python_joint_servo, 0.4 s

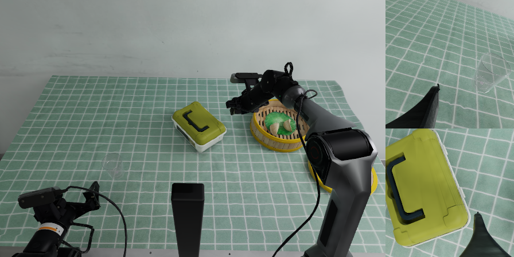R joints 12 113 -94 16 50 -10, 472 -152 139, 38 29 -88, 29 -94 -19, 35. L joints 1 0 -1 3 27 -18, 171 307 130, 92 3 -39, 12 -97 22, 100. Camera -128 -4 739, 65 1 -76, 1 -100 1
right.servo_j([0.206, 1.966, -1.639, 0.277, 0.872, -0.181])
right.gripper.move(0.035)
left.servo_j([0.009, 0.001, -0.013, 0.061, 0.466, -0.310])
left.gripper.move(0.100)

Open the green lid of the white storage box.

right.servo_j([0.304, 2.052, -1.723, 0.448, 0.859, -0.520])
right.gripper.move(0.034)
